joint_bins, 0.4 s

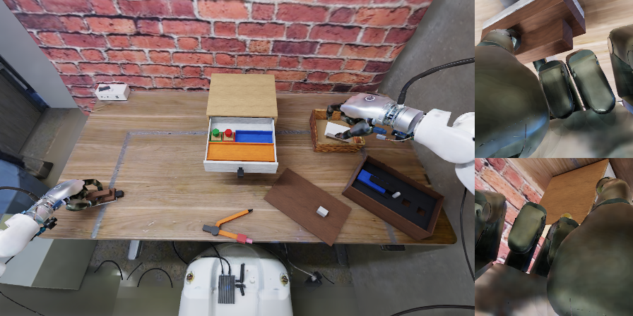R joints -43 -66 -2 -103 -17 22 34, 584 -282 302, 13 43 -90, -90 -32 -29, 43, tips 40 -135 242, 41 -190 243, 32 -140 150, 53 -143 143, 67 -149 120. L joints 75 59 -7 -67 16 -30 -7, 471 507 36, 21 -49 -85, 95 32 5, 16, tips -4 152 235, -5 181 234, 4 149 142, 22 154 133, 41 162 118. Camera 148 3 833, 52 0 -85, 1 -100 0

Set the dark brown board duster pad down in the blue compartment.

133 132 121 118 127 116 133 112 128 128 128 128 128 128 128 128 128 128 128 128 128 128 128 139 133 117 116 121 133 122 0 128 128 128 128 128 128 128 128 128 128 128 128 128 128 128
